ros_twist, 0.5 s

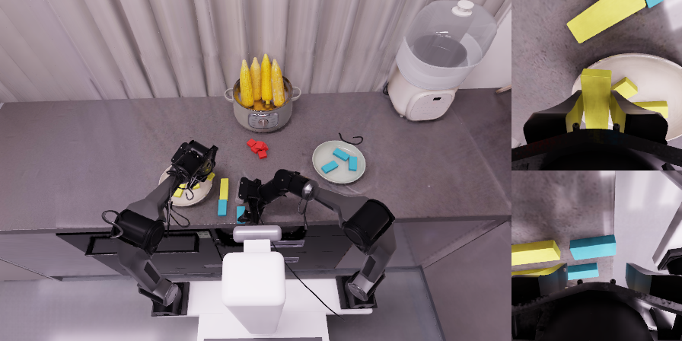R 241 53 51, 0 62 -78, -99 10 8, 69. L 374 186 84, 33 11 -94, -82 52 -23, 29. Camera -180 -1 913, 56 1 -83, -3 -100 -3

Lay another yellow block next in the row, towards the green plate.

right_twist: {linear: {x: -0.009, y: -0.012, z: 0.016}, angular: {x: -0.48, y: 0.31, z: -0.86}}
right_gripper: {position: 0.050}
left_twist: {linear: {x: 0.000, y: 0.000, z: 0.000}, angular: {x: 0.00, y: 0.00, z: 0.00}}
left_gripper: {position: 0.000}
